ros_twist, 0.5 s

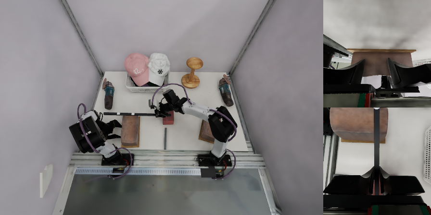R 270 64 110, -1 79 -61, 100 7 7, 14. L 173 312 42, -1 -44 -90, 100 8 -5, 69. Camera -178 15 964, 51 2 -86, 1 -100 -1

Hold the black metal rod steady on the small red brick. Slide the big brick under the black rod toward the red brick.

right_twist: {linear: {x: -0.001, y: 0.000, z: 0.003}, angular: {x: 0.00, y: 0.00, z: 0.00}}
right_gripper: {position: 0.000}
left_twist: {linear: {x: 0.011, y: 0.004, z: -0.027}, angular: {x: 0.19, y: -0.04, z: -0.03}}
left_gripper: {position: 0.069}
